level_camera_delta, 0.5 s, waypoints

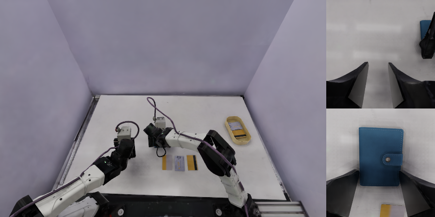R -25 834 475, -4 78 62, 100 -2 8, 75. L -191 743 391, -7 52 85, 100 2 7, 41. Camera 857, -1 75 66, 100 1 0

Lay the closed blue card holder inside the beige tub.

R496442509510500511485 L500500500500500500502
